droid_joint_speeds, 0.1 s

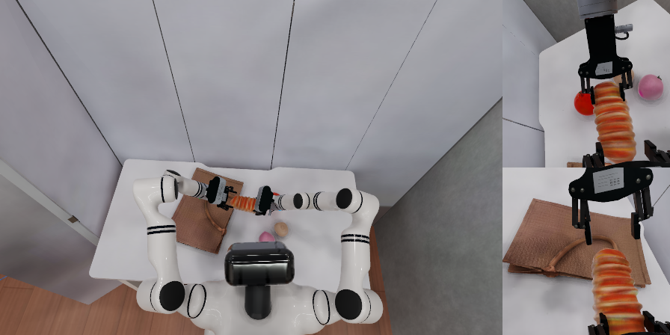R joints 95 80 -16 79 -13 3 -73, 427 6 170, 30 48 -82, 95 -18 24, 49. L joints -97 -71 52 -72 -63 -49 168, 425 116 215, 21 -59 -78, -91 17 -37, 55. Camera -108 29 1351, 52 1 -85, 5 -100 2

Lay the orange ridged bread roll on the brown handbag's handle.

[0.03, 0.01, 0.00, -0.03, 0.00, -0.02, 0.02, 0.45, 0.01, -0.04, -0.02, 0.01, -0.03, 0.03, 0.00, 0.00]
